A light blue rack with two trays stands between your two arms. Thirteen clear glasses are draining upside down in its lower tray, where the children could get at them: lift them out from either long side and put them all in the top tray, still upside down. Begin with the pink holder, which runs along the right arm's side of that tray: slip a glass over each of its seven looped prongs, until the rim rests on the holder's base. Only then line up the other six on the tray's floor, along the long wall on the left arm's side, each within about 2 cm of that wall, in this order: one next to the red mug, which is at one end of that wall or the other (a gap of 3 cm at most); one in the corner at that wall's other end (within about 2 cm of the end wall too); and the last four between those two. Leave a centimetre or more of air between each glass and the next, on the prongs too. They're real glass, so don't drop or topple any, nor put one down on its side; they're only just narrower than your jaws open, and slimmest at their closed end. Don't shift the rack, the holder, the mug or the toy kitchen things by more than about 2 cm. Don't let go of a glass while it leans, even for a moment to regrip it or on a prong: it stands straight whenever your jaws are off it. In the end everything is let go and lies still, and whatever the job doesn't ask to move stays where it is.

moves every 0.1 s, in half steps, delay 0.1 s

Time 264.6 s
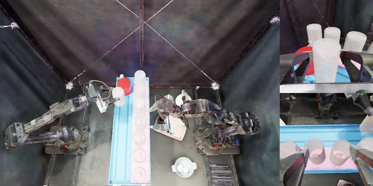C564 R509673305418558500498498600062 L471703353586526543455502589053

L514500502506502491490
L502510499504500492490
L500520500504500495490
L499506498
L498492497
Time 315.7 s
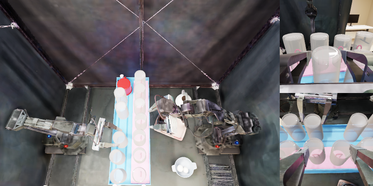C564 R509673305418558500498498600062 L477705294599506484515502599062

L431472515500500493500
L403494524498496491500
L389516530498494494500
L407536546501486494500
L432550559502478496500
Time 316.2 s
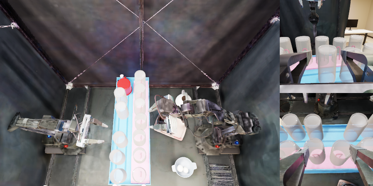C564 R509673305418558500498498600062 L458701299599500486514502599062

L466576587502464496500
L486594604499456496500
L499604617499450496500
L502606622501448494500
L502608622501450494500
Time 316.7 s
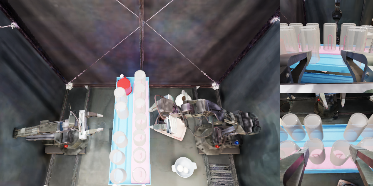C564 R509673305418558500498498600062 L451721322598494520480501598062

L504612623501450494500
L502602612501456494500
L501590600501462494500
L504576588502470496500
L506570584504472495500
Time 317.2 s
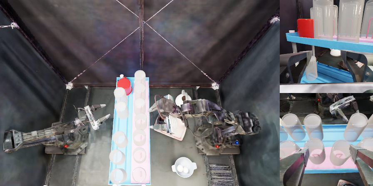C564 R509673305418558500498498600062 L452740345587490548452502588062

L515572579502478496500
L523576576500482497500
L545574582500486497500
L566572586502490496500
L574560577
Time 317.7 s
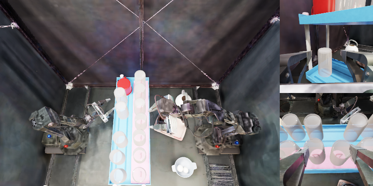C564 R509673305418558500498498600062 L457757363579489561439501579062

L574550564500500497500
L557534545
L542520531
L522506519
L510496507
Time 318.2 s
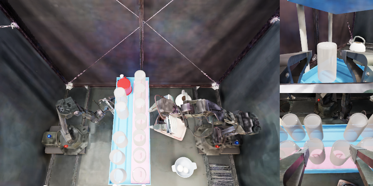C564 R509673305418558500498498600062 L470768374578489561438501579062

L502492503
L501490502
L501490502
L501490502
L501492502
L501492502
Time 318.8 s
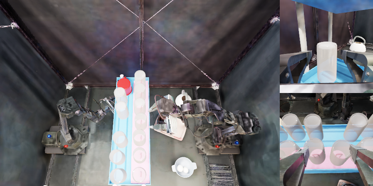C564 R509673305418558500498498600062 L471767374578489561438502579062

L501494502
L500494500
hold
hold
hold
hold
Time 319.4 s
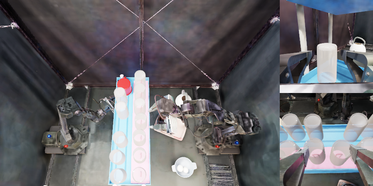C564 R509673305418558500498498600062 L471767374578488561438502579062

hold
L516502511
L533504520502502499500
L550506532
L558510539
L553514540
L547518535
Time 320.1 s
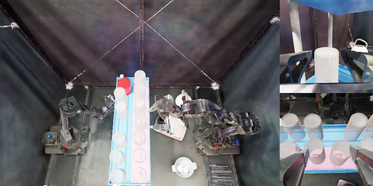C564 R509673305418558500498498600062 L479766380578486561439502579062

L529528521
L514536509
L505530504
L504516502
L504506502498500501479
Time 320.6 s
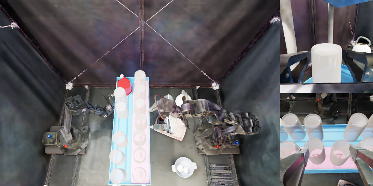C564 R509673305418558500498498600062 L484770384578487561439501579062

L503506500498500501479
L502506499498500501487
L503506500498500501487
L496494498498500501487
L494484495
L474484482
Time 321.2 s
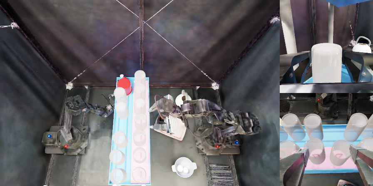C564 R509673305418558500498498600062 L484770384579488561439502579055

L456486468
L454468467
L459450473
L463428475
L463422478
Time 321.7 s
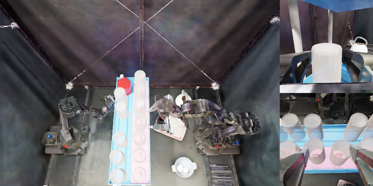C564 R509673305418558500498498600062 L476764378579489561439502579055

L442430477503494498490
L423446476502490499490
L398460469500486500490
L385464465501484502490
L397452451503490500490
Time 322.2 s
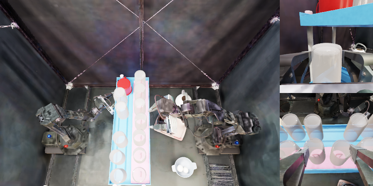C564 R509673305418558500498498600062 L462753373575488565435503576055

L419436436503498500490
L452422424502510499490
L476418415501518502490
L492418408500528503490
L499418400498532504490
